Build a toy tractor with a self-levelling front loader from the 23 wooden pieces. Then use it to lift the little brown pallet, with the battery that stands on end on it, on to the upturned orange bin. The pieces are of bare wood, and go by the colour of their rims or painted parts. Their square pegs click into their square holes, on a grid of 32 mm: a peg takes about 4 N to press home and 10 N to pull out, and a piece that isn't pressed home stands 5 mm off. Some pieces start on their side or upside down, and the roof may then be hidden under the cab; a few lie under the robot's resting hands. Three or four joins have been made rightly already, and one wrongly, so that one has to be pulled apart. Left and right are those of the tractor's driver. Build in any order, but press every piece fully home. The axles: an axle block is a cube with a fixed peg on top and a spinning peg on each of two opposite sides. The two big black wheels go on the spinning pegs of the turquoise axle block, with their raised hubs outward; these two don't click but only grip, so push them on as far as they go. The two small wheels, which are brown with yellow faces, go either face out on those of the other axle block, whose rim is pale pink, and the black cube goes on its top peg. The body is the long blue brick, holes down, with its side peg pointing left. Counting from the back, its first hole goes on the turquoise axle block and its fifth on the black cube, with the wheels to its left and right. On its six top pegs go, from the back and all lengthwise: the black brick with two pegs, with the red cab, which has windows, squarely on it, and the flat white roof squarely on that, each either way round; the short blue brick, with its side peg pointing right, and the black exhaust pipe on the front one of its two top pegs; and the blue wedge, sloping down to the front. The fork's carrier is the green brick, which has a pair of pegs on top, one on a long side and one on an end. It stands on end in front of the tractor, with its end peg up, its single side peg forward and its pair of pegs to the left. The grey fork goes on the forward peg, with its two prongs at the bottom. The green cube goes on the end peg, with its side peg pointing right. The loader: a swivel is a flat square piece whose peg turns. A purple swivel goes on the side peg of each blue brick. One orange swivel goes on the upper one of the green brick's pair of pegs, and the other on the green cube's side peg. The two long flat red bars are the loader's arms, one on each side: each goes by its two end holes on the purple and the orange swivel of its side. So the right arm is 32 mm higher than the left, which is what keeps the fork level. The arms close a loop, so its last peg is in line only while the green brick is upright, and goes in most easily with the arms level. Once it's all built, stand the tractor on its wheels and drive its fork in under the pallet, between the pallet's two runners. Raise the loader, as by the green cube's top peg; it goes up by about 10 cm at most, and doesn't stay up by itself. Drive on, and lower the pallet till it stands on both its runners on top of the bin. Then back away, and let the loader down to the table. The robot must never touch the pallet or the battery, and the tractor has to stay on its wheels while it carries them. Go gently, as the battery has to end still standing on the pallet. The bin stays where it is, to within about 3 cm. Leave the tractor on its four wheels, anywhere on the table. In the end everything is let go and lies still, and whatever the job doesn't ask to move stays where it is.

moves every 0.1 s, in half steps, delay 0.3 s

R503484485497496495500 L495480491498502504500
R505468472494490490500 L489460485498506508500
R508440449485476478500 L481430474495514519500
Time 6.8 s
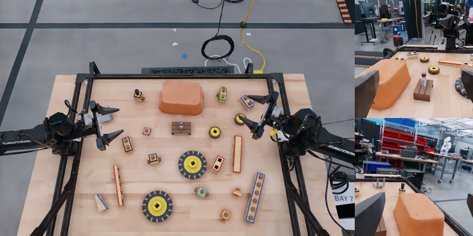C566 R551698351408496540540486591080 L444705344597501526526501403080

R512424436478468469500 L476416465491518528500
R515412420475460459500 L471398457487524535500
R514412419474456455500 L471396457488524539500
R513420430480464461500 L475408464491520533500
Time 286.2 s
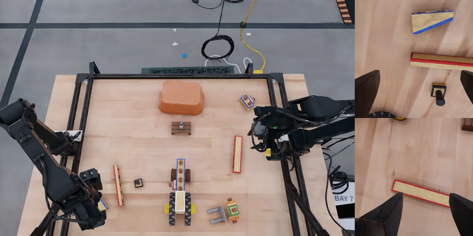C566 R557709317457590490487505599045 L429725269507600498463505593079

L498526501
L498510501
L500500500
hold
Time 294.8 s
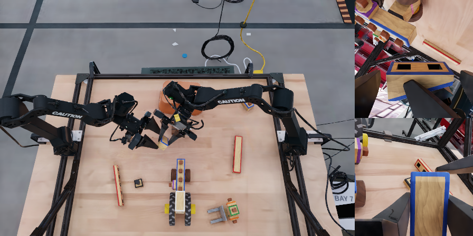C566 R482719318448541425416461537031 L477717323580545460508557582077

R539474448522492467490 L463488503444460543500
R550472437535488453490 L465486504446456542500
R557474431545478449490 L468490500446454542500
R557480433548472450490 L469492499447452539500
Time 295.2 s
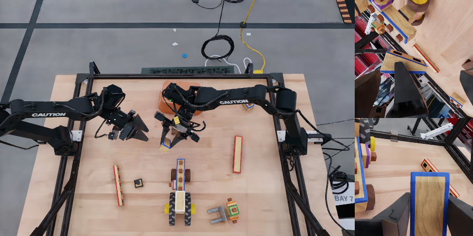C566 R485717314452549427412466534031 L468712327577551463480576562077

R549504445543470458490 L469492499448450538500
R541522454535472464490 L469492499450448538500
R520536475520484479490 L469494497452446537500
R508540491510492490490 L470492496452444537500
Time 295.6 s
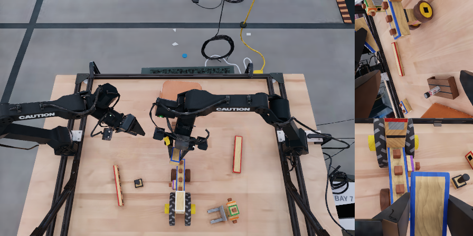C566 R497713301485580441401490512031 L462710328573560467443580519077

R498526501 L469492497452440534500
R498512501 L469492497456440532500
L468494495458438531500
L468494495459436530500
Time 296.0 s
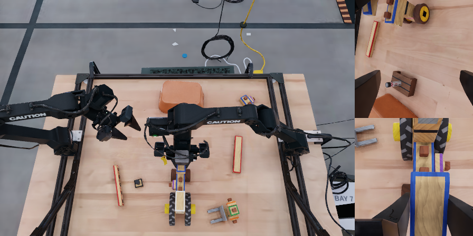C566 R502719297502588452400503501031 L457709329567569473426560470077

L467494494463434528500
L465492495462432526500
L461492497467430523500
L459492493468430520500
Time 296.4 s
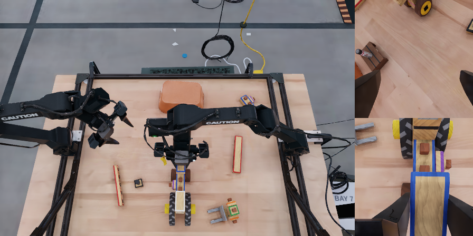C566 R501720297502588452400503500031 L450708330561577482440530426077

L461494492475440517500
L465494495480448514500
L472496495487464510500
L479496496491472508500
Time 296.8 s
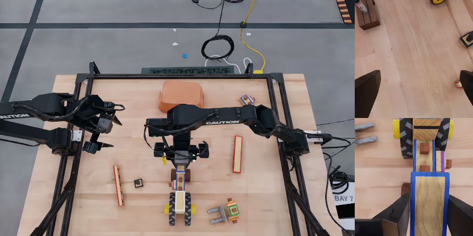C566 R501720297503588452400503500031 L441708330554584492479505402077

L489498497495486503500
L496498498
hold
hold
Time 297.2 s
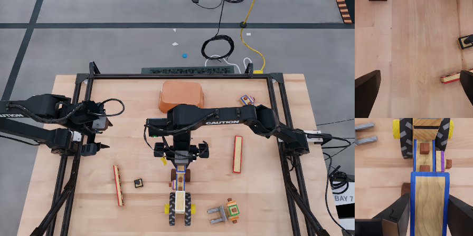C566 R501720297503588452400503500031 L435707329549587498503496400077

hold
R500508500
R500520500502500499490
R498522501
R498518501503500501490
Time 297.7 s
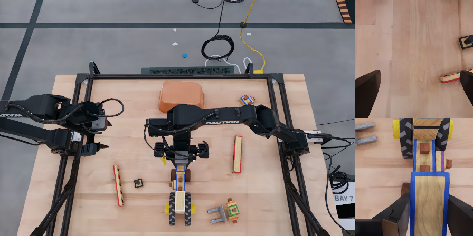C566 R502720297503588452400503500031 L435707329550587498504496400077

R498510501
hold
hold
hold
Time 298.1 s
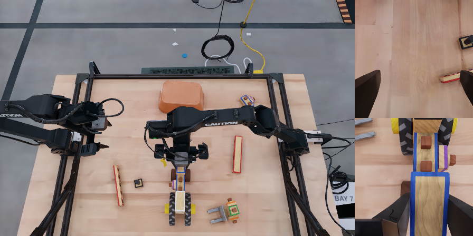C566 R501724297503588453400504500031 L435707329550587498504496400077

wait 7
R500502500502502499490
R500504500
hold
R498506501
R498508501
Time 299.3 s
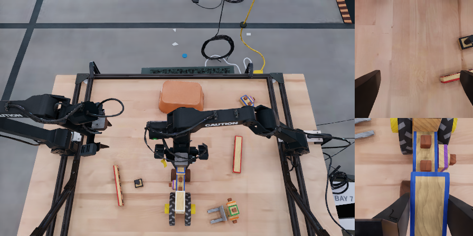C566 R501724297503589454400504501031 L435707329550587498504496400077

R500510500
R501510502
R501512502
R499512503
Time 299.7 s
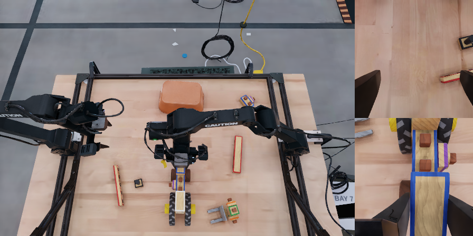C566 R501725297503589454400504501031 L435707329550587498504496400077

R501512502
R501512502501500497490
R502512499
R500514500
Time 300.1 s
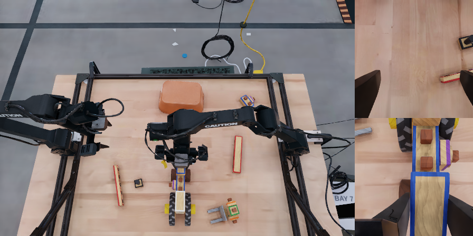C566 R501727297502589454400503501031 L435707329550587498504496400077

R501516502
R502516503
R504516502
R504516502502500496490
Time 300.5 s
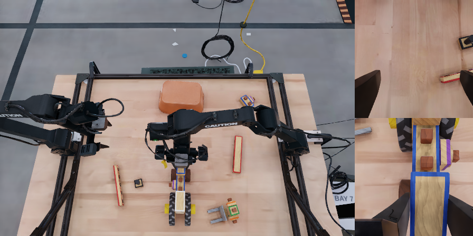C566 R501728297502588453400503501031 L435707329550587498504496400077

R501514502
R501512502
R501510502
R503512501
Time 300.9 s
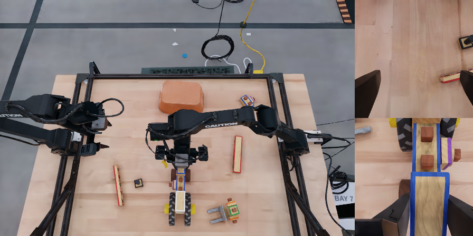C566 R502728297502588453400503501031 L435707329550587498504496400077

R501510502
R502512503
R502512503
R501512502
R503512501
R504512502
R503510501
R500500500500500500524 L510512490501510502476
R498488497498500504524 L521522477504522502476
R499492498499500503521 L532536463504544507485
R499494498 L540546457506560510500
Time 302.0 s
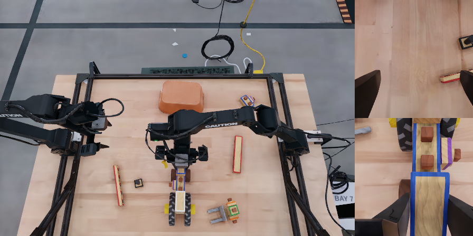C566 R502728297502588453400503501032 L435707329550587498503496400073

R500480512 L541550454505572509500
R501464522 L540552452502578508500
R517438539503510498500 L538552453499580503500
R532422549507518496500 L538550453497582499500
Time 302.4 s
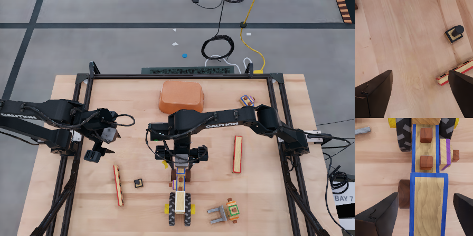C566 R501727297501589453400502501053 L443715321542589485472498404054

R571438545512544493500 L537552452494580494500
R609462537517564490500 L535556453492576493500
R619488527513576490500 L530558455491562492500
R608490524511580496500 L526558457491550492500
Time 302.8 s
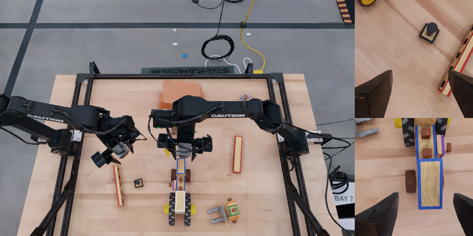C566 R506715305499590456401504510053 L452725311526589464425495434054

R608494520504582500500 L516548468494528497500
R602498518503582505500 L510538476497512499500
R605500519496580509500 L503520489
R607498518493578511500 L500508496
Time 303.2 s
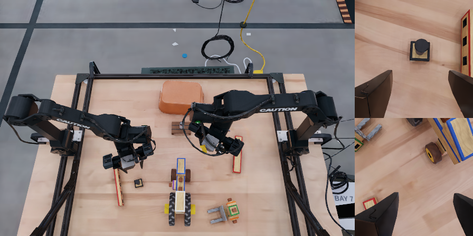C566 R526710310484594470419505558053 L458736301513585450405496468054

R598500516490566510500
R590502513490554510500
R568502510495534507500
R550504506495524503500
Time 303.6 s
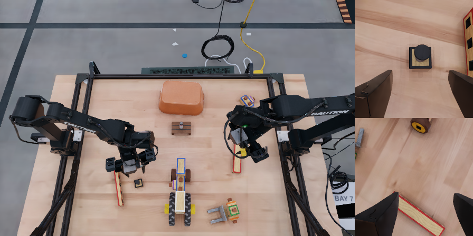C566 R545709313465592483461502592053 L459740299512585449404496472054

R523502503498510501500
R507502501
hold
hold
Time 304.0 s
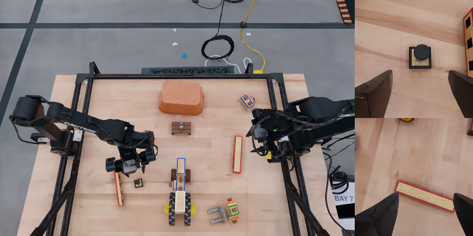C566 R557708315457590488482504598053 L459740299512585449404496472054

L500518491
L501536481
L504552470
L507558468
L508546473
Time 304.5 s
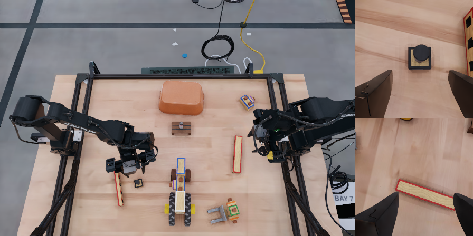C566 R557708315457590488483505598053 L459742298512585449404496472054

L505534481
L502516492
L501506497
hold
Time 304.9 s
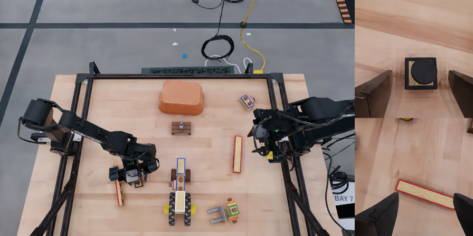C566 R557708315457590488483505598053 L460752292512585449404496472054

hold
hold
L499502498498500501460
L500500500498500501460
L500500500498500501460
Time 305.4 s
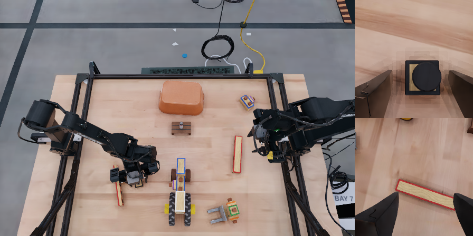C566 R557708315457590488483505598053 L460753292512585449404496472054

L500500500500500500470
L500500500500500500470
L500500500500500500470
hold
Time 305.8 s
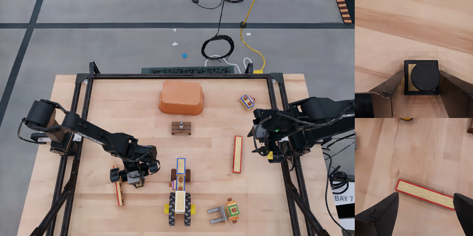C566 R557708315457590488483505598053 L460753292511585449404495472031

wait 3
L500478500
L498456501
L511420503500496500490
L521398504500492500490
L545380511502486499490
L558380518503480501490
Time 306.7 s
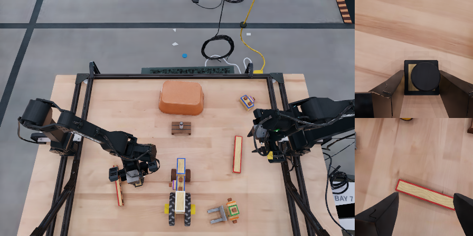C566 R557708315457590488483505598053 L460747292511585449404495472031

L578388525502472499490
L587400529502468499490
L601416540503464501490
L609428546503460501490
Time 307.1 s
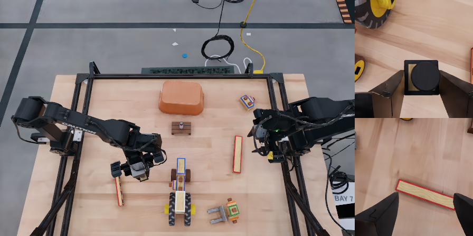C566 R557708315457590488483505598053 L470725295517586451408496461031

L615452557500454500490
L617468565499452498490
L615496573499452498490
L611516578499452498490
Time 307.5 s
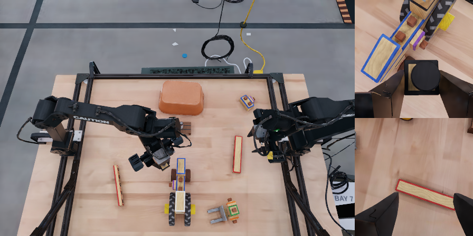C566 R557708315457590488483505598053 L490709303528587459421497439031

L600544579499454498490
L593560579496456498490
L577582571496460498490
L565596566496466498490
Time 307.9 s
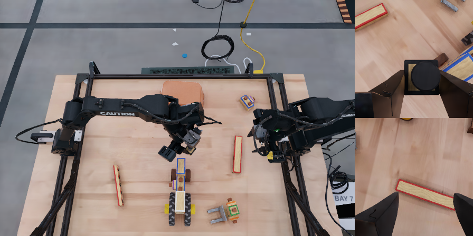C566 R557708315457590488483505598053 L512710318541586470445497416031

L549610555498474497490
L538616543498478497490
L524606526499486498490
L514590513500494500490
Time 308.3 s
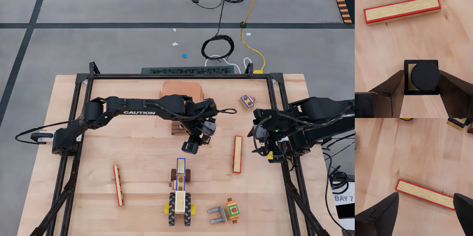C566 R557708315457590488483505598053 L526728332548585481469496405031

L506562503
L503546501
L501522502
L500508500
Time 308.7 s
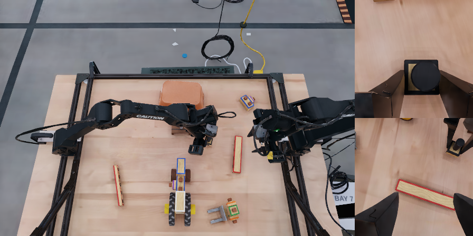C566 R557708315457590488483505598053 L529748337551585484477496403031

L500498500
hold
hold
hold
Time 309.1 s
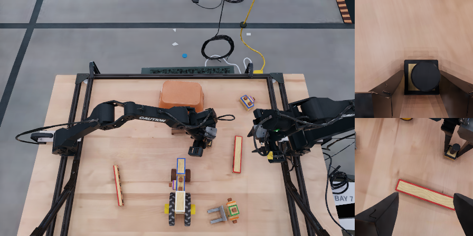C566 R557708315457590488483505598053 L529752337550585485477496403031

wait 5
L502502499500500500524
L502502499500500500524
L501498502500500500521
hold
hold
hold
hold
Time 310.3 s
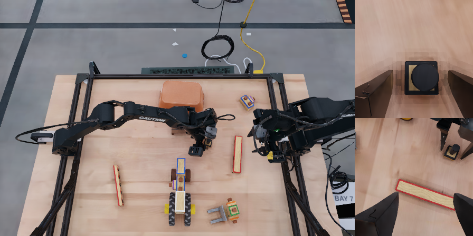C566 R557708315457590488483505598053 L530752337551585485477496403053

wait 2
L488482502
L475464505
L457430509493492504500
L442408507488484507500
R484508509498504497500 L419414486478464515500
R469514518500506496500 L399434460470450524500
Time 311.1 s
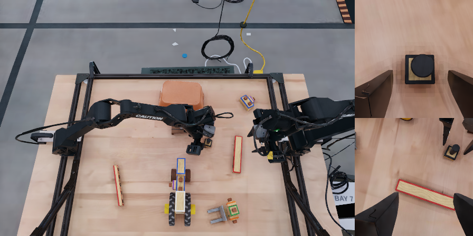C566 R557708315457590488483505598053 L526747338550585484477496403053

R443530530498516485500 L386468445467438530500
R427542534497522474500 L382486445465432531500
R414554544498532464500 L384500449470428533500
R409562547497536458500 L387502451473426534500
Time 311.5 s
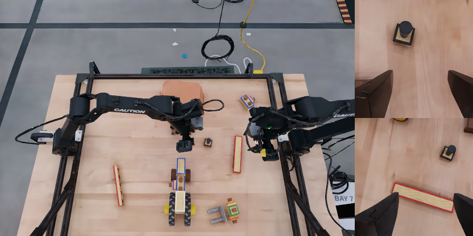C566 R553710318459591490486505599053 L509732334544588484505480402053

R411568546497536458500 L391500454478426531500
R418572542496534461500 L389500455481422531500
R442572528498526471500 L389500455485422529500
R461568520498518480500 L388502456489420529500
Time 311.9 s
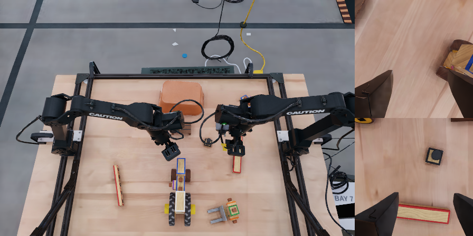C566 R536722326481598495509507599053 L484730323531594486556470423053

R481554511499510489500 L381500452495420528500
R491542505 L377498453499420526500
R498522501 L372498453501424522500
R500508500 L374498452504430519500
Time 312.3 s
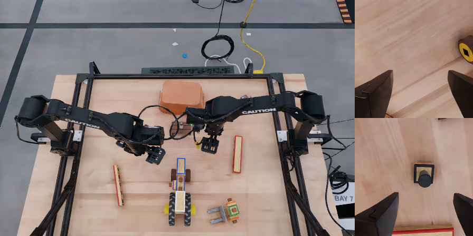C566 R525737332500600494526505596053 L461729313517598492592481467053

L410528466505446513500
L444558479505460509500
L477562492502480503500
L494548497500490500500
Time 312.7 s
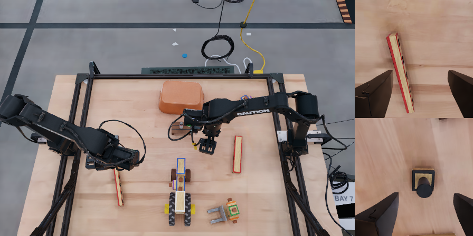C566 R525741332500600494527505596053 L436728302504600501599496515053

L501524502
L500508500
hold
hold
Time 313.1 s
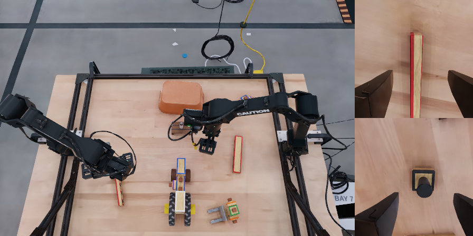C566 R525741332500600494527505596053 L432738300502600503596497529053

hold
hold
hold
R502524499
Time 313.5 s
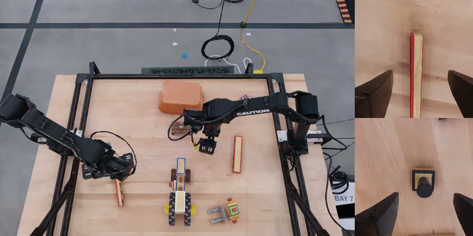C566 R525741332500600494527505596053 L431739300502600504596497529053

R503546498501500497500
R503564498
R499568498
R500556500
R500540500
R500520500
